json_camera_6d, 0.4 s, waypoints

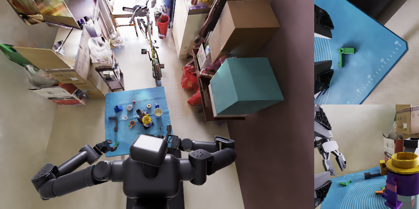R -98 260 1057, -92 -8 39, 30 48 82, 62. L -400 370 1207, 20 14 97, -71 -66 25, 41. Camera 1341, -1 -35 -94
{"right": {"position": [-0.098, 0.260, 1.057], "rotation": [0.252, -0.875, 0.413, 0.303, 0.477, 0.825], "gripper": 0.062}, "left": {"position": [-0.400, 0.370, 1.207], "rotation": [-0.672, 0.740, 0.033, -0.712, -0.658, 0.246], "gripper": 0.041}}

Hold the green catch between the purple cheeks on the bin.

{"right": {"position": [-0.098, 0.260, 1.057], "rotation": [0.253, -0.875, 0.413, 0.304, 0.477, 0.825], "gripper": 0.064}, "left": {"position": [-0.405, 0.378, 1.219], "rotation": [-0.674, 0.738, 0.039, -0.709, -0.660, 0.248], "gripper": 0.041}}
